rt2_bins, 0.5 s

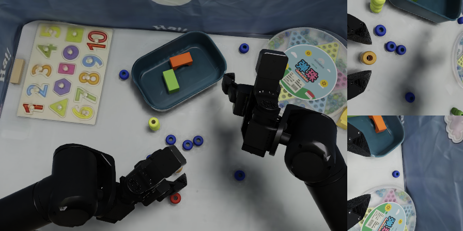R 501 -141 133, 69 -6 -72, -8 -100 0, 73. L 274 18 55, 38 -42 -83, -74 -67 0, 51. Camera 193 16 878, 25 2 -97, 10 -100 0

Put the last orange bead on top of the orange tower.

0 128 128 128 128 128 128 53 142 128 196 128 128 128 62
